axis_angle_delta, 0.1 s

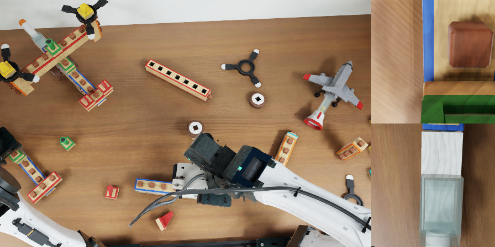R 158 -22 140, 3 24 -97, 99 -14 0, 55. L 298 526 31, 2 2 -100, 69 -72 0, 55. Camera 30 27 893, 36 -1 -93, -5 -100 -1

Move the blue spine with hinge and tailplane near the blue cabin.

right position: 0.0 0.0 0.0; gripper: 5.6
left position: 0.4 -0.5 -1.6; rotation: -0.63 0.72 -0.31 1.6; gripper: 5.6
